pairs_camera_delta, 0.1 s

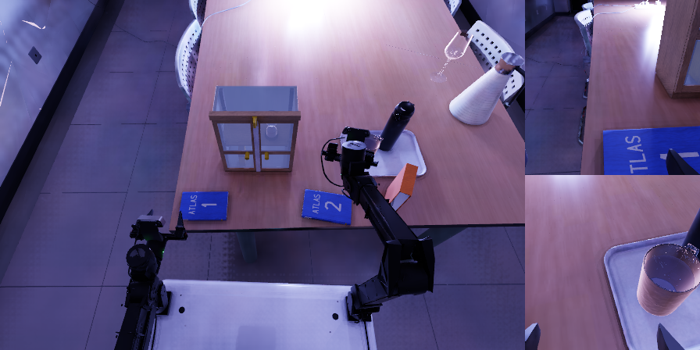R 285 -88 956, 21 -49 85, 97 22 -11, 73. L -305 124 904, 6 -79 61, 100 5 -3, 87. Camera 962, -2 -51 -86

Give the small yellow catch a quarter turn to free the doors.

R: position x=-32 y=+7 z=-12 rotation rx=+1.0 ry=-0.1 rz=-1.2 grip=-33 | L: position x=+0 y=+0 z=+0
